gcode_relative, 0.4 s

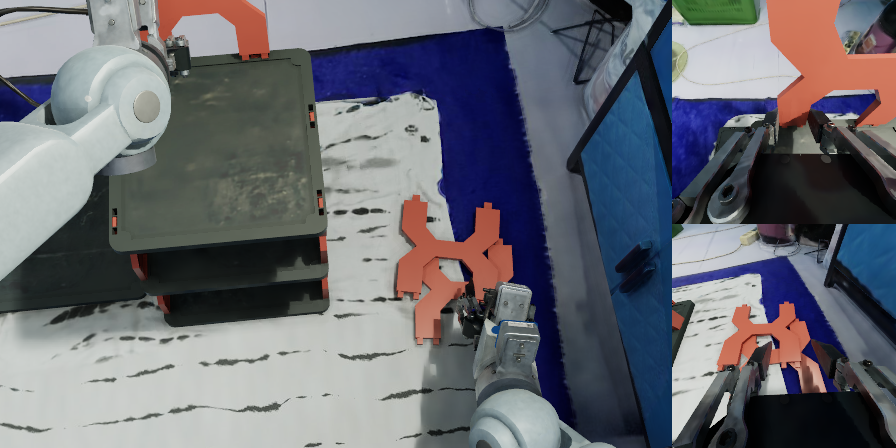R 437 -180 62, 76 -17 -62, -23 -97 -2, 57. L 689 220 352, 69 -2 -73, -2 -100 1, 36. Camera 109 79 1188, 37 -4 -93, -12 -99 0

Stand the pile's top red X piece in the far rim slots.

T1 G91 G1 X0.0 Y0.0 Z0.0 A0.0 B0.0 C0.0 S57.6
T2 G91 G1 X2.1 Y-2.3 Z-1.4 A0.3 B-1.7 C-0.1 S0.0
